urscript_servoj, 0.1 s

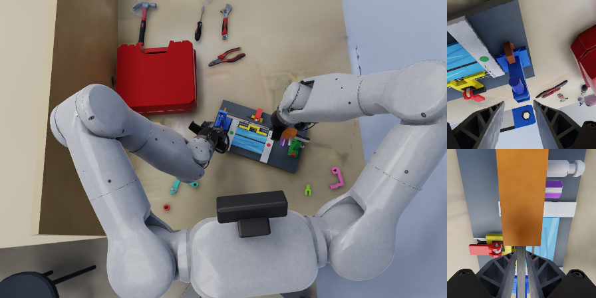R joints 39 -62 -72 -113 -81 -22 -11, 369 -153 132, 9 19 -98, -90 43 0, 8. L joints -20 -72 64 -125 71 24 -45, 401 30 131, 66 -35 -66, 60 78 19, 30. Camera 22 50 1057, 30 -3 -95, -10 -99 0
servoj([0.6757, -1.0805, -1.2599, -1.9637, -1.4203, -0.3833, -0.1932]) # right
rq_move(231) # right
servoj([-0.3533, -1.2623, 1.1177, -2.1786, 1.2368, 0.4163, -0.7931]) # left
rq_move(162) # left

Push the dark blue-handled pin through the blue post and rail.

rq_move(255) # right
servoj([-0.3182, -1.2253, 1.0555, -2.1549, 1.1160, 0.3951, -0.7600]) # left
rq_move(164) # left
